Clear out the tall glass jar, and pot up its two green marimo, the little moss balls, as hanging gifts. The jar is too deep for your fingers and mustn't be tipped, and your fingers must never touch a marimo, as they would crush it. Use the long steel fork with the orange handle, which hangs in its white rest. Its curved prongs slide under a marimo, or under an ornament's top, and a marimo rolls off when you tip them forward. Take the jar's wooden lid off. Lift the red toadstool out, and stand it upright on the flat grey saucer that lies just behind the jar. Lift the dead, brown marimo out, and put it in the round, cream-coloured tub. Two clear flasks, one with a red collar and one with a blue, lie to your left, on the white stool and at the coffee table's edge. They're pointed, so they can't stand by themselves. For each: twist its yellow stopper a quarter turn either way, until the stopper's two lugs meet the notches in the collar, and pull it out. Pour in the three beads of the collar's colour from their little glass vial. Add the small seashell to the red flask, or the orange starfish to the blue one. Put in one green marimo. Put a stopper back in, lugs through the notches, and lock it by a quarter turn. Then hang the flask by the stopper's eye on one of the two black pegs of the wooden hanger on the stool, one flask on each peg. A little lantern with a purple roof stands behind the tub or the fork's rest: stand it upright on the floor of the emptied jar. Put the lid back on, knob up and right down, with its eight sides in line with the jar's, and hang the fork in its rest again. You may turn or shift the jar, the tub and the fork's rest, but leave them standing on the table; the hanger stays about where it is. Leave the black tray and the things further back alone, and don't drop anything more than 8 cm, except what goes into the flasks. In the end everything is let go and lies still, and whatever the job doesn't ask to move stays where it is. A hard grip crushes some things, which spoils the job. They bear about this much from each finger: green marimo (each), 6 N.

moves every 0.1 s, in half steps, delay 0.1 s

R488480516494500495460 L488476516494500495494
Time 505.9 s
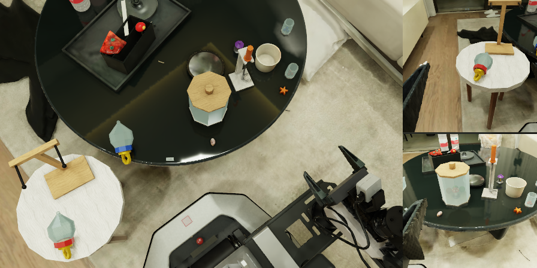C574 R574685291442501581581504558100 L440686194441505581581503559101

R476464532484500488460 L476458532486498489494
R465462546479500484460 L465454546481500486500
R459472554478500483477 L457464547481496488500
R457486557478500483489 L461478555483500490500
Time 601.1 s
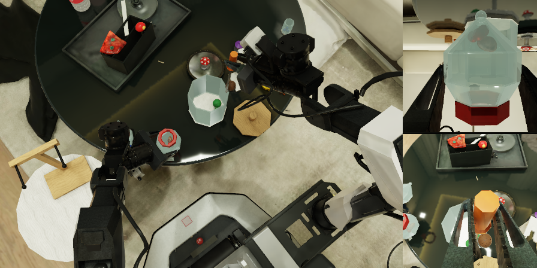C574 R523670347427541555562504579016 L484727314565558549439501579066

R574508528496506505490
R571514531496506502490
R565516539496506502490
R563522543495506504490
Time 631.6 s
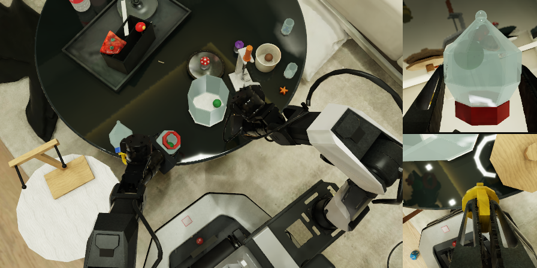C574 R531719323473591533596525510008 L483731315535565567431470566066

R431474468502502507493
R427476470502502507493
R429478474504502505493
R426478475504500505493
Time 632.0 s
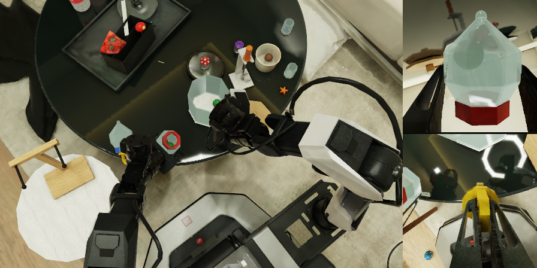C574 R519714318471589535596528507008 L483731315535565567431470566066

R427478477501500506493
R426480479
R425480486500500503493
R427482487502502504493
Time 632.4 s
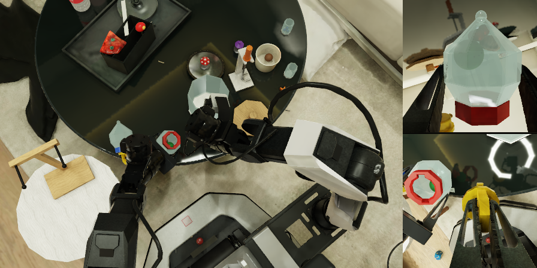C574 R506710313469588535595531505008 L483731315535565567431470566066

R449490494
R458492496
R462492501
R458490503
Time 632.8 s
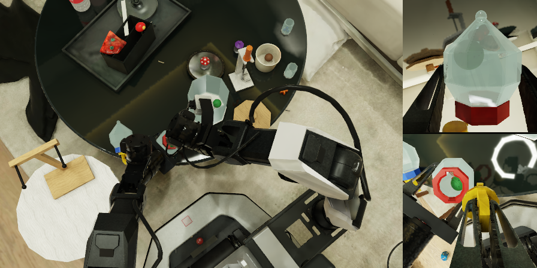C574 R497709312469588536595531505008 L483731315535565567431470566066

R464492501
R478494499
R484502501
R486506502
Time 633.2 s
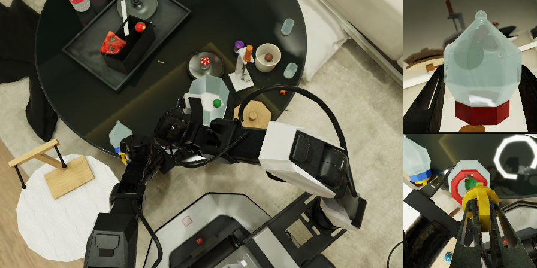C574 R492708313469588536595532505008 L483731315535565567431470566066

R486508502
R484508501
R484508501
R484508501
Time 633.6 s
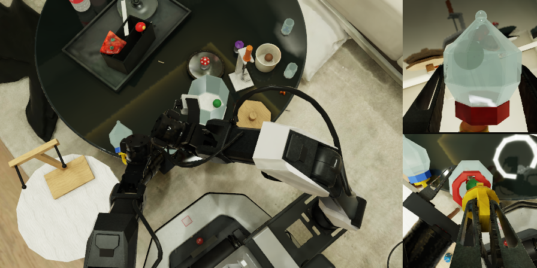C574 R490710313470588536595531505008 L483731315535565567431470566066

R489504502
R492498501
R494496501
R496494499
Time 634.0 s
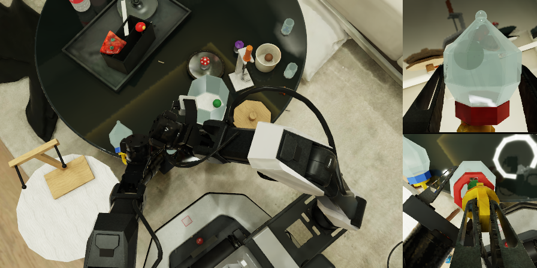C574 R489712313470588536595531505008 L483731315535565567431470566066

R496494499
R496496499
R497496500
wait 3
R494502501
R492504501503500502493
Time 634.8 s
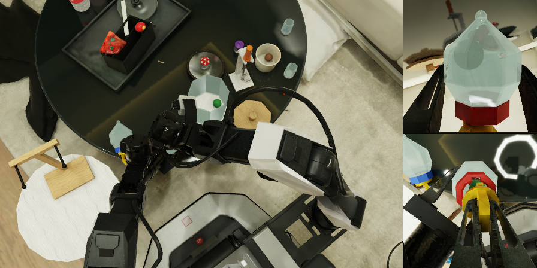C574 R489711313469588536595531505008 L483731315535565567431470566066

R492512501
R494520501
R500524500
R500522500
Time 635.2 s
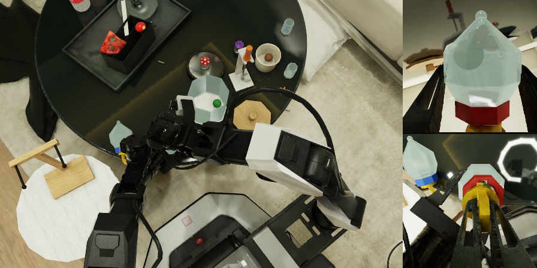C574 R487711313467586538594534506008 L483731315535565567431470566066

R500518500504488495493
R500516500506478495493
R500514500500496497493
R500512500492518501493 L502494501
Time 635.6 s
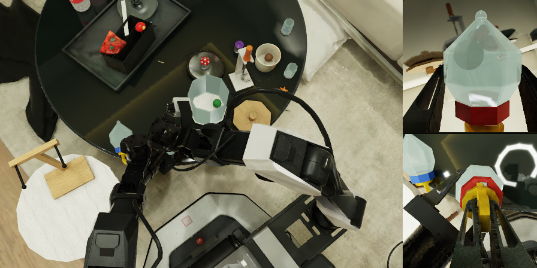C574 R486714314466586538594531514008 L483732315534566567431470566066

R500514500489526502493 L502494501
R499516502490526500493 L502494501
R494518501498504499493 L502494501
R492520501507482498493 L503492502
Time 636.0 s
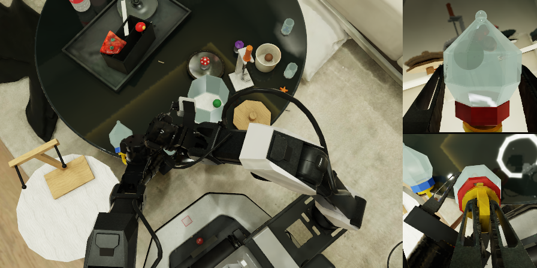C574 R486715314470588538594533497008 L482732315534566567431470566066

R494518501504484498493 L506492502
R500514500 L508494499
R500508500 L504500498
R502508501 L503500500
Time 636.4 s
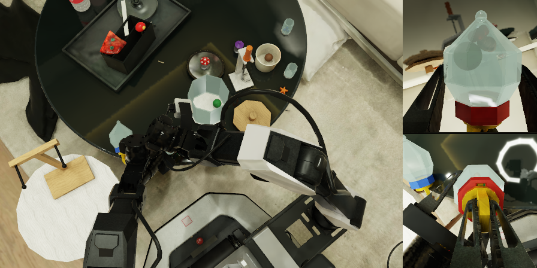C574 R485716314468587538594533505008 L483731315534566567431470565066

R500508500
R500508500
R500506500
R500506500
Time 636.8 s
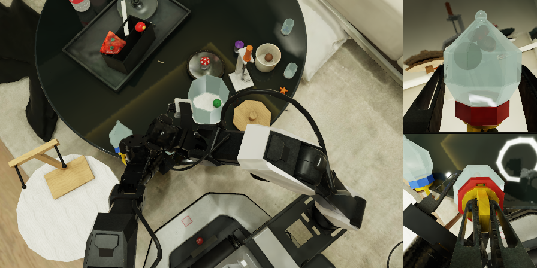C574 R485716313468587538594533505008 L483731315534566567431470565066

R500504500
hold
R500504500506484499493
R500504500511470496493
R500502500511466496493 L504496501
R502500501512466497493 L504494501
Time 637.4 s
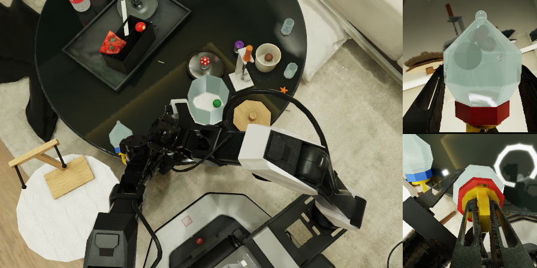C574 R485717313465586537594531517008 L482732314534566567431470565066

R502500501512466497493 L503494502
R503500500512466497493 L503494502
R503500500511466496493 L502496501
R503502500511464496493
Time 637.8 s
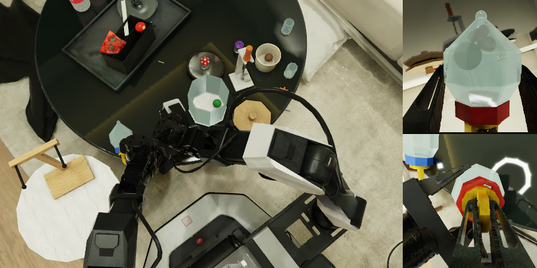C574 R485716313458584535586525545008 L483731315534566567431470565066

R503502500511464496493
R503502500511466496493
R503502500512466497493
R503502500512466497493
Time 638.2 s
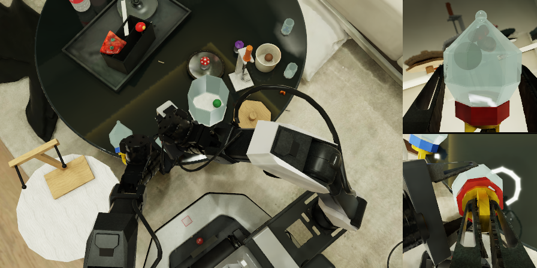C574 R485716313451582530571517568008 L483731315534566567431470566066

R504502501511466496493
R504502501511466496493
R504502501511466496493
R504502501512466494493
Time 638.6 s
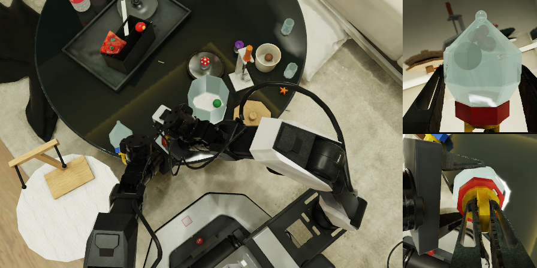C574 R484716313447581524554511583008 L483731315535566567431470566066

R504502501512466494493
R504502501512466494493
R506502502512468494493
R505502504511468496493
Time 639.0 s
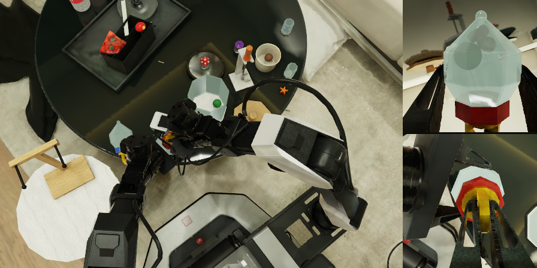C574 R485716312443581517528500596008 L483731315535566567431470566066

R503504502511466496493
R505504504512466494493
R503504502509476494493
R505504504506484495493
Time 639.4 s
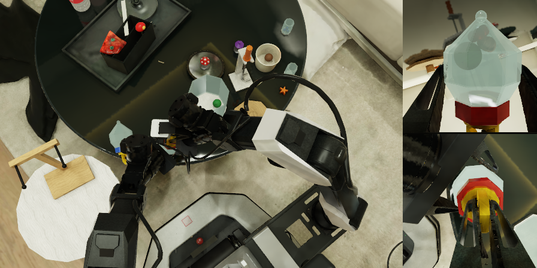C574 R485716312442581510506492600008 L483731315535566567431469566066

R505504504504492498523
R505504504501498498523
R505502504500500497518 L496506499
R506502502 L492512497
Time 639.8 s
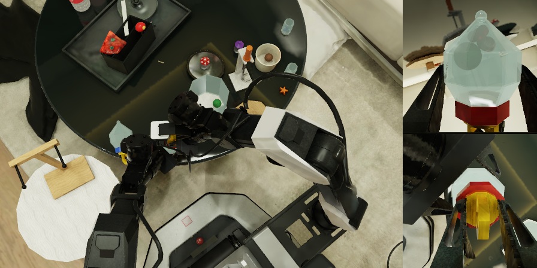C574 R484716312441581508498489599028 L484729315536565567431469566066

R504502501 L492510497
R504500501 L494510498
R504500501 L494510498
R504496501 L494508498
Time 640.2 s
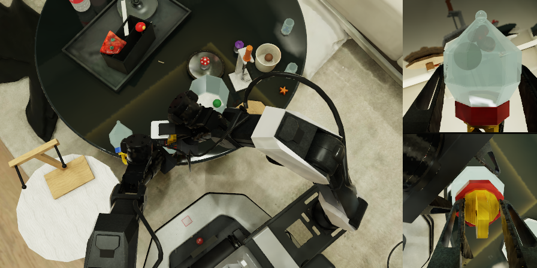C574 R485716312442581508498489599030 L484730315535565567431469566066

R503492500 L497506498
R525458496 L498506499
R548424493 L498504499
R560394493
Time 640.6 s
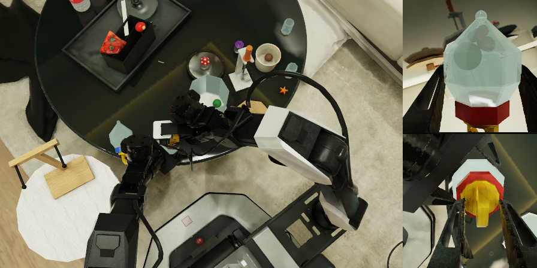C574 R487716312444582507498490599030 L484730315535565567431469566066

R564386491504500505500
R539426495
R511460498
R498490499
